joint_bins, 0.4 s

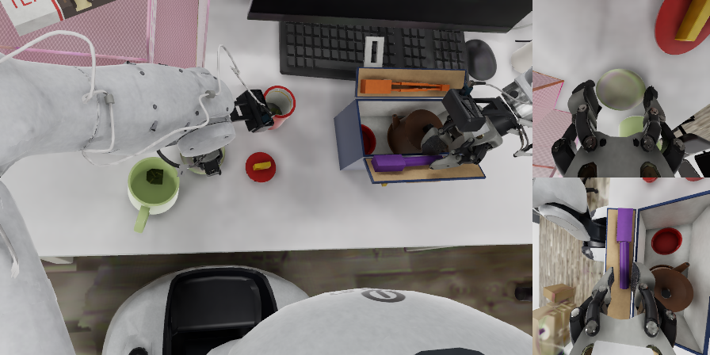R joints -151 73 74 -72 -45 -50 -74, 342 -291 135, -37 62 -69, 91 9 -40, 29. L joints -4 -68 38 -89 5 -1 -38, 380 90 13, 6 -16 -98, -94 -34 0, 77. Camera 151 189 851, 20 -24 -95, -4 -97 24

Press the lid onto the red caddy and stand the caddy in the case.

143 131 126 119 131 129 131 63 128 128 128 128 128 128 128 75
